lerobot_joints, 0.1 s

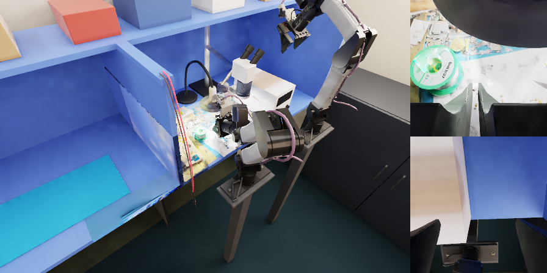R joints -12 84 111 -87 -5 -9, 274 -280 307, 50 -1 -86, -3 -100 -1, 87. L joints -27 58 3 31 -25 -5, 269 168 47, 93 -1 -36, -4 -100 -8, 6. Camera -284 658 713, 56 -44 -70, -62 -79 0
{"right_j1.pos": -12.1, "right_j2.pos": 84.4, "right_j3.pos": 111.1, "right_j4.pos": -86.8, "right_j5.pos": -5.5, "right_j6.pos": -9.0, "right_grip.pos": 100, "left_j1.pos": -27.3, "left_j2.pos": 57.6, "left_j3.pos": 3.5, "left_j4.pos": 30.8, "left_j5.pos": -25.5, "left_j6.pos": -5.4, "left_grip.pos": 7}

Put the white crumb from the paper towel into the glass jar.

{"right_j1.pos": -12.1, "right_j2.pos": 84.4, "right_j3.pos": 111.1, "right_j4.pos": -86.8, "right_j5.pos": -5.5, "right_j6.pos": -9.0, "right_grip.pos": 100, "left_j1.pos": -21.6, "left_j2.pos": 43.0, "left_j3.pos": 7.4, "left_j4.pos": 14.2, "left_j5.pos": -16.5, "left_j6.pos": -2.2, "left_grip.pos": 0}
